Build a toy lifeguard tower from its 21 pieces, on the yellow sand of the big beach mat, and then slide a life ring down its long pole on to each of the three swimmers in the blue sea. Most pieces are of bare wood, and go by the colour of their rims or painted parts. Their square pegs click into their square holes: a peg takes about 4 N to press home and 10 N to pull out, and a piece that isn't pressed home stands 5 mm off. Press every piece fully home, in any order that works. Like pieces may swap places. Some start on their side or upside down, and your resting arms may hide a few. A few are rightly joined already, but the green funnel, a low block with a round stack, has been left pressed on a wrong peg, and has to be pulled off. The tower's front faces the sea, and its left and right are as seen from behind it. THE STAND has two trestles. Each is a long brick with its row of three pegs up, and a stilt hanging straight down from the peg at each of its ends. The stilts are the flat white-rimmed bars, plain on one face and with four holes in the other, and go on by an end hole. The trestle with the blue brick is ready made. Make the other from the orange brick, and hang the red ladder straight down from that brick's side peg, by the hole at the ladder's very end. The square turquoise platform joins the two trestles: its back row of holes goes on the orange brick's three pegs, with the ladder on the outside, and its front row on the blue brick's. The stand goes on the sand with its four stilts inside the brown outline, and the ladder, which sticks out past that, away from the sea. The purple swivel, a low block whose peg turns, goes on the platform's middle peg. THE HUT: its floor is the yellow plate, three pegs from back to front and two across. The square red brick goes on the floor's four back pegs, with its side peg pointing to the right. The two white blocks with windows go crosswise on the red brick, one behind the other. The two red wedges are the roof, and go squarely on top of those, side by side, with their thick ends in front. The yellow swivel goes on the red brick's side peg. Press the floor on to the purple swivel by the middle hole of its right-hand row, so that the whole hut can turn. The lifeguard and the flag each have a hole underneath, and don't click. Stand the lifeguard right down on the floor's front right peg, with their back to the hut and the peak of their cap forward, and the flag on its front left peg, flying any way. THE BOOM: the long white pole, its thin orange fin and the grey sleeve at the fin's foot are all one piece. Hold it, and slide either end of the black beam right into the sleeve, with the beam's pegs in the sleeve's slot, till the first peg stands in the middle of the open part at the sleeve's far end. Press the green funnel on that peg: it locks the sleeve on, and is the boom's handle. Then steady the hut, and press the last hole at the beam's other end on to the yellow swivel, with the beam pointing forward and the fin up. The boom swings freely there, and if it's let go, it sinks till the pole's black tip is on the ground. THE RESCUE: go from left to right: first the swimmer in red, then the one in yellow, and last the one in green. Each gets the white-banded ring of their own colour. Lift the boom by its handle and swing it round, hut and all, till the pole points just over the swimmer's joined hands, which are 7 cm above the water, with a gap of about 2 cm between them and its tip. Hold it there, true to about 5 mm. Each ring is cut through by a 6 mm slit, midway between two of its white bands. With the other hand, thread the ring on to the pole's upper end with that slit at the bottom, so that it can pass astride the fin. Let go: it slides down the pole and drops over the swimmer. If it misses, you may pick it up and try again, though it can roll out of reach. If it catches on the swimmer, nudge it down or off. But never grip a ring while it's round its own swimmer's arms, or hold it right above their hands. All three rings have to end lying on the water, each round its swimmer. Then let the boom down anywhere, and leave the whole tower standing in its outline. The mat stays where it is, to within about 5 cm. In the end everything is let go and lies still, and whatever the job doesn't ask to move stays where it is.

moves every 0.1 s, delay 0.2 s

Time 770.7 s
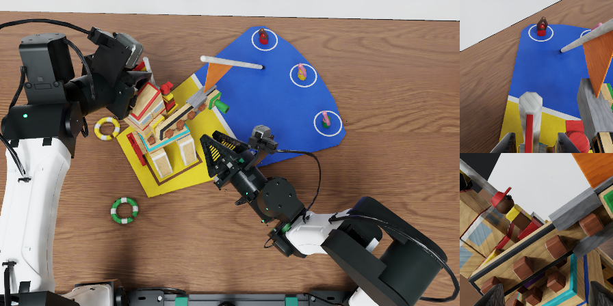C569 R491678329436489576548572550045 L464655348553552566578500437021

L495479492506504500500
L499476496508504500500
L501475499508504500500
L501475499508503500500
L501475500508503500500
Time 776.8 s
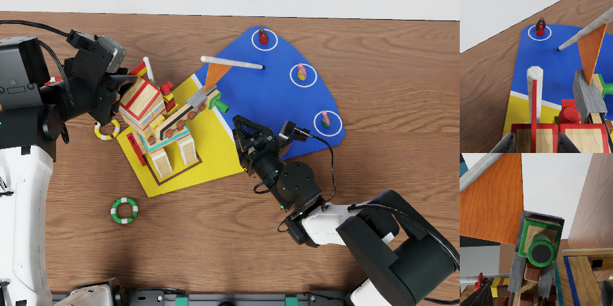C569 R504683338444501583500600499057 L460650344555551566577501436021

R488505514
R487505515
R487505515
R488505514
R489505513
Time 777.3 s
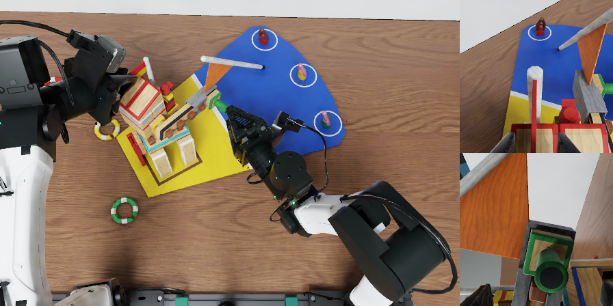C569 R500682344444499583499600500057 L460650344555551566577501436021

R491504509499499499473
R494504506499499500473
R496504503500499500486
R498506502
R499505500
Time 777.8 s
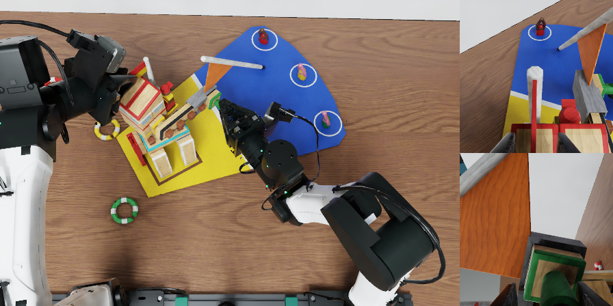C569 R497682348444499583499600500031 L460650344555551566577501436021

R499503500
R499502500
R499502500
R499502500
R499502500
R499502500
R499502500
hold
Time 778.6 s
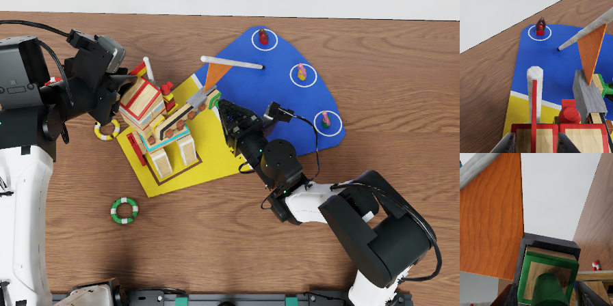C569 R497683348444500583499600500031 L460650344555551566577501436021

hold
hold
hold
R500500500500500500495
R500500500500500500495
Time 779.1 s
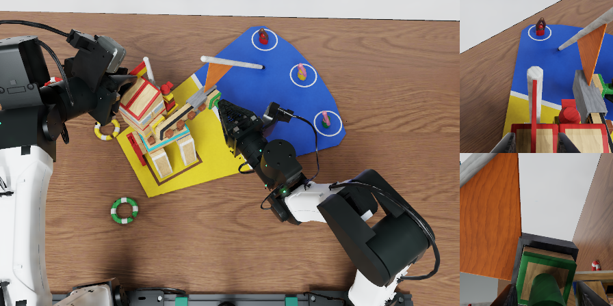C569 R497683348444500583499600500031 L460650344555551566577501436021

R500500500500500500495
R500500500500500500495
R500500500500500500495
R500500500500500500495
R500500500500500500495
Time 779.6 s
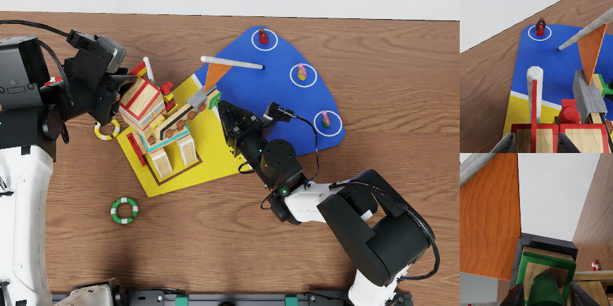C569 R497683348444500583499600500023 L460650344555551566577501436021

R500500500500500500495
R500500500500500500495
R500500500500500499495
R500501500500500499495
R500500500500500500495
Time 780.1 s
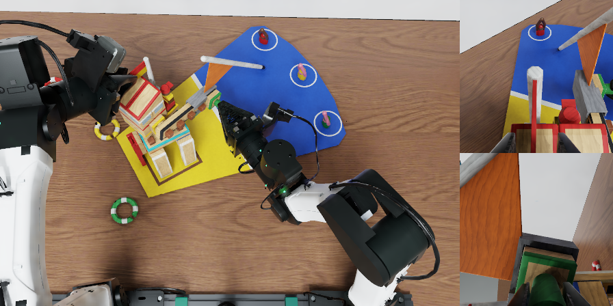C569 R497683348444500583499600500018 L460650344555551566577501436021

R500501500500500500509
hold
hold
hold
L497499496
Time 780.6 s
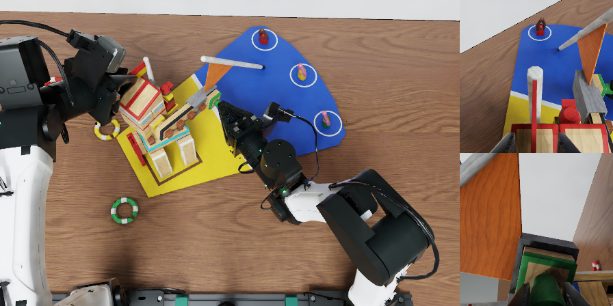C569 R497683348444499583499600500018 L460650344555551566577501436021

L495497493499500499500
R500500500 L488493485498499500500
R500499500 L483489480497498500500
R503487501501501501500 L468496480494489502500
R507476503503502502500 L456506482490482503500
R507470503503502502500 L441529488480473503500
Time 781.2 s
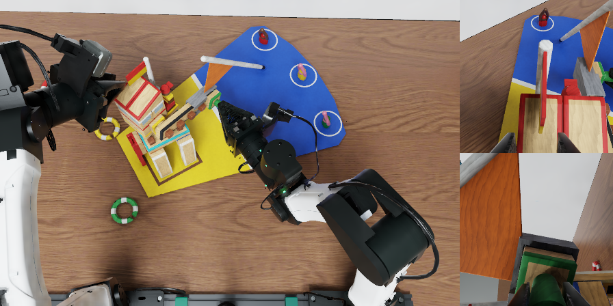C569 R497683348444499583499600500018 L454648339552554566579498439021

R507466503503502502500 L430546494474467504500
R505461502504501503500 L429553511475467504540
R505457503506501504500 L431558524477469503540
R503458505507499505500 L437559537481474503540
R502459508507496505500 L440560543483476503528
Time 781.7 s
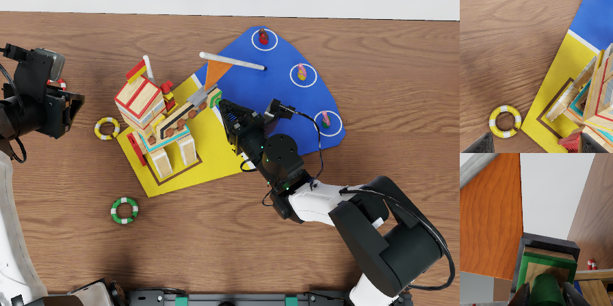C569 R497681349443504582502600496018 L431658339527570566595492470051

R499474512504493503500 L445565543485478502516
R497486514502491502500 L448569541486479502500
R495491510502491502500 L451573535486479503500
R492496505501492501500 L453575532487479503500
R494496500501495501500 L458576527487480503500
